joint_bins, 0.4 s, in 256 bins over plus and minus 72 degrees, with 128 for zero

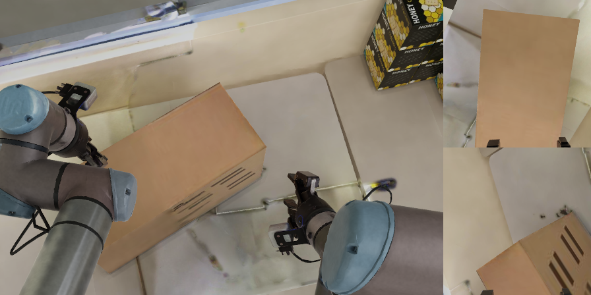R joints 86 -61 154 -223 -70 -88, 453 -107 446, 65 27 -71, -76 12 -64, 55. L joints 86 -91 120 -128 -97 41, 485 300 585, 15 -16 -98, 76 65 1, 48. Camera 85 38 1683, 35 1 -94, 2 -100 0

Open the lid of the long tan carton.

139 156 108 121 129 103 128 128 130 127 128 128 130 128
